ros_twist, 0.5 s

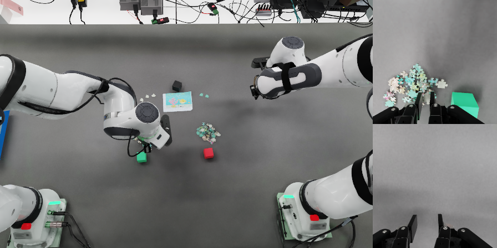R 460 -401 84, 0 0 -100, 13 -99 0, 35. L 260 125 39, 7 16 -99, -99 -13 -9, 16. Camera -80 -29 1024, 40 -3 -92, -3 -100 2

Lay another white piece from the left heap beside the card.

right_twist: {linear: {x: 0.000, y: 0.000, z: 0.000}, angular: {x: 0.00, y: 0.00, z: 0.00}}
right_gripper: {position: 0.035}
left_twist: {linear: {x: 0.001, y: 0.001, z: 0.002}, angular: {x: 0.00, y: 0.00, z: 0.00}}
left_gripper: {position: 0.015}
